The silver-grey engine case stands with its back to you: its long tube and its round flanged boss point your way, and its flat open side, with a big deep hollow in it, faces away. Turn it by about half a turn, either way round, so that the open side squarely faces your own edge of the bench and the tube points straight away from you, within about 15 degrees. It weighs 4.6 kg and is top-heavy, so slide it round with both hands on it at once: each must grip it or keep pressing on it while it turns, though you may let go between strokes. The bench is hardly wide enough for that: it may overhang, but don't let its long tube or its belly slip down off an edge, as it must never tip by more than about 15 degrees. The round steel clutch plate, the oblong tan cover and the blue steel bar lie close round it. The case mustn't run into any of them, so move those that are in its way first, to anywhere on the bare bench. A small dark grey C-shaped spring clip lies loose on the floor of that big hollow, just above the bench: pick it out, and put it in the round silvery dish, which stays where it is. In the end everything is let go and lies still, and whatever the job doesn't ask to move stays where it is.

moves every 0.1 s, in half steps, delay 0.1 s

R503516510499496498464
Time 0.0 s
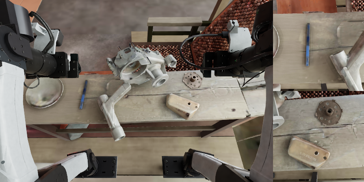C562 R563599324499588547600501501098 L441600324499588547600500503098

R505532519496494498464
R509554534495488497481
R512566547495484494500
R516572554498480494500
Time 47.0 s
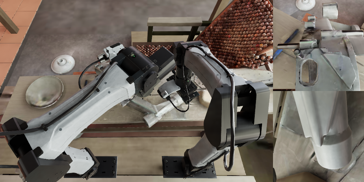C562 R548651324516598487457519588086 L480610327454566559581505558097

R456470502525504518500 L472474577498516488500
R459472510525506518500 L473482581497514484473
R461478516522506518500 L480488586498514481473
R465486520519508518500 L487494583498514481485
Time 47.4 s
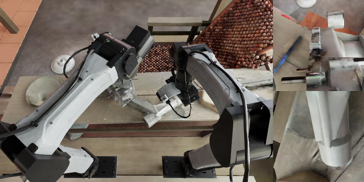C562 R545646321513599494454511588086 L471610336456571555582507556078

R468494524518540516494 L494512585495512478500
R469496525520572515494 L500526585494508477500
R470496527521594514500 L501530584493506475500
R470496527521606514500 L501532584494504474500
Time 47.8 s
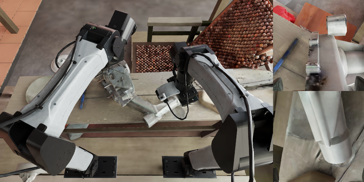C562 R545645320512599496470507595081 L465615346462579547582506556070

R470496527521614514500 L500534582494502474500
R470496527521616514500 L497534582494500474500
R470496527524622514500 L498536584494498474500
R470496527524628514500 L497538582494498474500
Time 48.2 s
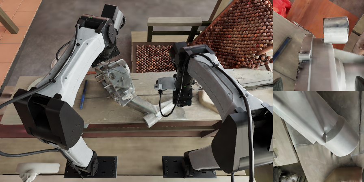C562 R545645320512599496519501598081 L461624356468587537581504559070

R472496525523618515500 L498532571494498477500
R472496525524632514500 L500524557496500480500
R472496525524646514500 L502514547497500484500
R473496527527662514500 L508502532503502487500
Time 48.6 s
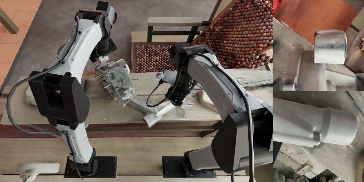C562 R544645320512599496569494572081 L458632365475592530578501562070

R473496527527670514500 L512494524505504491500
R473496527528674513500 L511490517506504495500
R473496527528676513500 L511488517506504495500
R473496527527678511500 L509486518507502497500
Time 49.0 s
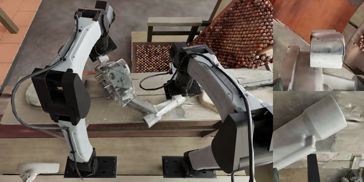C562 R544645320511599497599489503081 L458633367478594528578500562070

R474494529527678511500 L508486519507502497500
R469496525528632513500 L507490518507502497500
R466496522527586514500 L504496512
R456498515532550518500 L503498510
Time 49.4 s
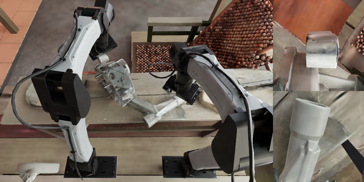C562 R543646319511599497576490436081 L459632368480593530579497562070

R450498515539532520500 L501500507
R448498519539524520500 L499500506
R449494526536520519500
R454494535534516519500
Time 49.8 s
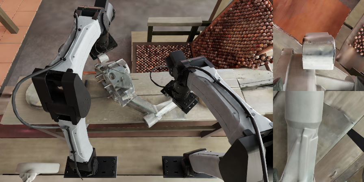C562 R540647314508600505568498426081 L460632369481593531579496561070

R457496532531514519500
R458494531529514517500
R461490531528512516500
R462490533528512516500
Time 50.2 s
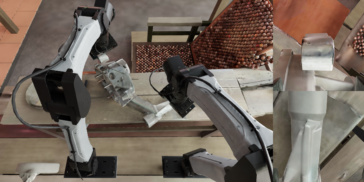C562 R537648313506599512565505424081 L460632369481593531579496561070

R465490533528512516500
R469488535524510514500
R472486538521508514500
R476486540519508511500
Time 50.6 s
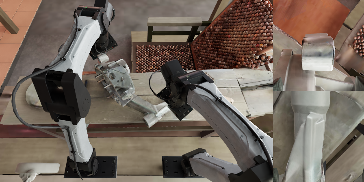C562 R535648312504599516564510423081 L459632369481593531579496561070

R476488537519508511500
R476488537516506510500
R478488536516506510500
R481488534515506509500
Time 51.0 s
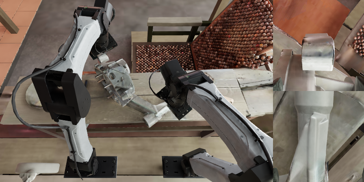C562 R535648313503598518563512423081 L459632369481593531579496561070

R484490528513504507500
R486490521509502505500
R491492515505500503500
R496494508
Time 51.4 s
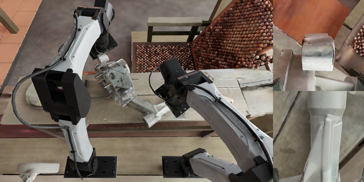C562 R533647316501597523560518422081 L459632369481593531579496561070

R498496504
hold
hold
hold
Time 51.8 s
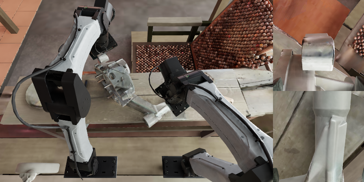C562 R532647317500597524560519423081 L459632369481593531579496561070

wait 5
R497510497 L497504505
R493520498498502501500 L493508511497502500500
R492538499496504501500 L485522525495504497500
R489556499496506501500 L479534540492506493500
R492568496489506499500 L481542541491506495500
R496566495485504497500 L488542530489506496500
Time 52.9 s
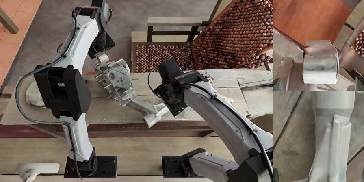C562 R532651317501598522560517422081 L456636373482594529579496561070

R498560501483504495500 L501540514489506496500
R502558499483502495500 L506536508489506496500
R503544495486502496500 L507526505492504496500
R503536495489502496500 L505524503493502498500
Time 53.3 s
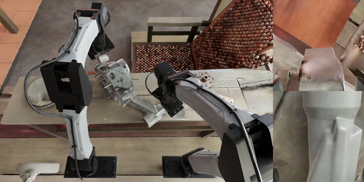C562 R531660318504599513560508420081 L455643375484596523580499560070

R505530493490502498500 L504520505494502499500
R506530495490502498500 L504520505
R506526495492502496500 L504520505494502499500
R506524495493502498500 L503520503
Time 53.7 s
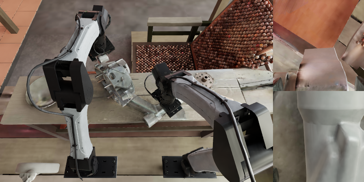C562 R531664318505600508560504420081 L455645375484596521580500560070

R506524495493502498500 L503524503
R506522495495502497500 L503520503
R506518495 L503518503
R506512495 L503514503
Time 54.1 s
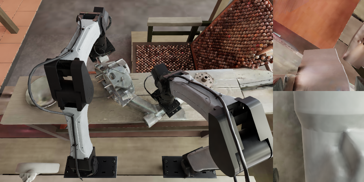C562 R531666318506600506560501420081 L455648375484597520580501559070

R506506495 L504506505
R507502492 L503504503
R507502492497502500460 L503504503497500500460
R507502492497502500460 L503504503497500500460
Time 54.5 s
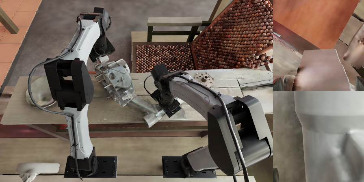C562 R531667318506600506560501420071 L455648375484597520580501559061

R505502493499502498460 L503504503497500500460
R498502504501500502460 L501504502497500500460
R498502504501500502460 L501504502497500500460
R498502504501500502460 L501504502497500500460
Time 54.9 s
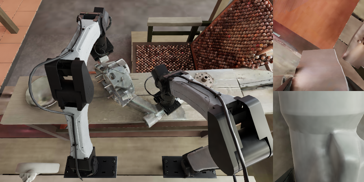C562 R532667316508600503559498419048 L455648375484597519580501559047

R498502504 L501504502
R498502504 L501504502
R498502504 L501504502
L501504502
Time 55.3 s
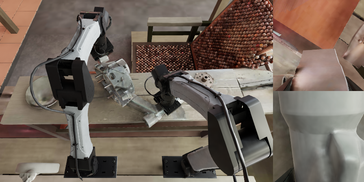C562 R532667316508600503559498419048 L455648375484597518580502559047

L501504502
L501504502
L501504502
hold
L501504502
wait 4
R498490504 L503502503497500500490
R498478504497500500490 L502502506494500499490
R502474509497498500490 L499504506
R502470512496496501490 L499504506497498500490
R506470523500490500490 L497504503499494498490
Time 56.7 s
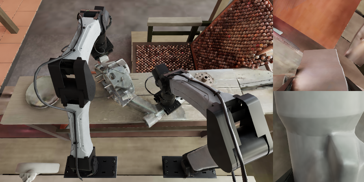C562 R532667316507600500558496419047 L455648375484597515580504560045

R509468534502484499490 L493504501502490499490
R515468544504480499490 L489504496502484499490
R517468553504476499490 L485504494502480499490
R518468560504472499490 L482504491502476499490
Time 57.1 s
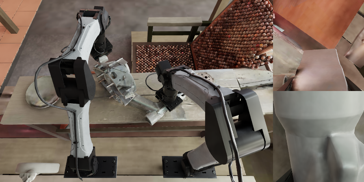C562 R534667320506600499563496422047 L453648374483598513577505564045

R519468565506470498490 L481502489503474497490
R516468567506468498490 L481502487504474499490
R514468568506468498490 L480504485504472499490
R513468570506468498490 L480504485503472500490
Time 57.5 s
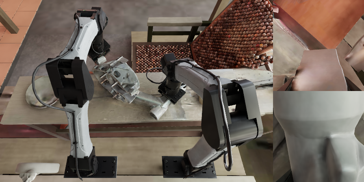C562 R538667329505600499572496430047 L451648372481598511568505573044

R509468568506468498490 L482504484503472500490
R500500500500500500490 L500500500500500500490
R500500500500500500490 L500500500500500500490
R501500492 L510500510
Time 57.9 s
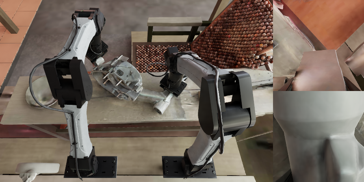C562 R540667336504600501578497437046 L449648371480598509563506578043

R500500490 L510500510
R497500490 L510500510
R498500491 L506500508
R497500490 L506500508
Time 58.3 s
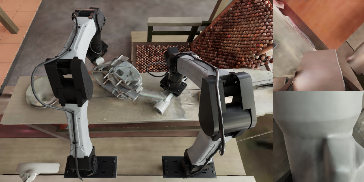C562 R540667336504600501577497437046 L449648371480598508563507577043

R497500490 L506500508
R495488494500498497490 L509502511507498499490
R493478495503494495490 L510502512512494498490
R494474499502492496490 L509502511509492498490
R495468504501492494490 L507504512509490498490
R496468514501488494490 L505504509507486497490
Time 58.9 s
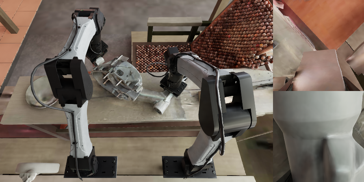C562 R540667336504600501577497437046 L449648371480598508563506577043

R499468527502484496490 L501504504507482497490
R501468543502476496490 L497504500507476497490
R502468553502472496490 L495504497509472498490
R501468561502468496490 L494504492509468498490
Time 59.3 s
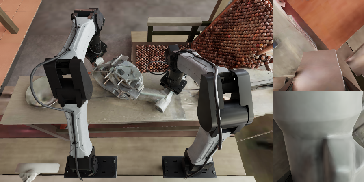C562 R540667339504600501580497441046 L448648370480598507559507580043

R499468562503468497490 L494504492509468498490
R496470562503468497490 L494504489507466499490
R493470562503468497490 L494504489507466499490
R492468563503466497490 L493504488507466499490
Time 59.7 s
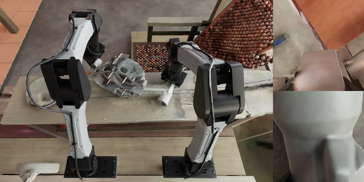C562 R541667349504600501587497451046 L446648367479598504549506587043

R490470564503464497490 L493504485507464499490
R500500500500500500490 L500500500500500500490
R500500500500500500490 L500500500500500500490
R500500490
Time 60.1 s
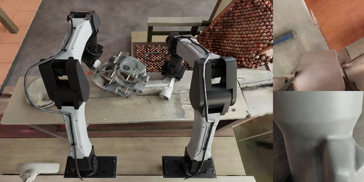C562 R542667356504600502591498459046 L444648365479598502540507591043

R500500490
R498500488494498499490 L504500505
R498500488494498499490 L504500505
R500492490494498499490 L504500505
R500486490 L504498505
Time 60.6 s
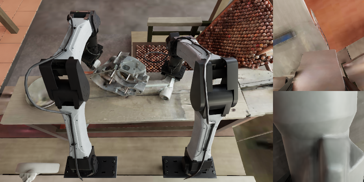C562 R542667356504600503590498457046 L444648365479598502540507591042

R498482494 L503498503
R499480496
R498480504496494501490 L502498499501500502490
R498480510497492500490 L499498496501496502490
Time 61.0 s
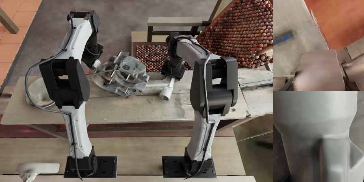C562 R542667356504600502590498457046 L444648365479598502540507591042

R496480521497486500490 L495498491501492502490
R492480532502482499490 L493498488503488500490
R493480539503478497490 L492498483503484500490
R490480542504478499490 L493498482503484500490
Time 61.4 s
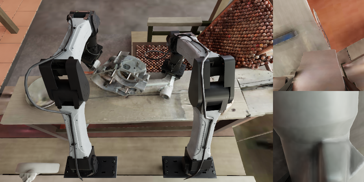C562 R542667358502600499592498460046 L444648364479598501537507593042

R488480543504476499490 L495496481503482500490
R488480543506476498490 L495496481501482502490
R487480544506476498490 L494496479501482502490
R485480545506476498490 L494496477501480502490
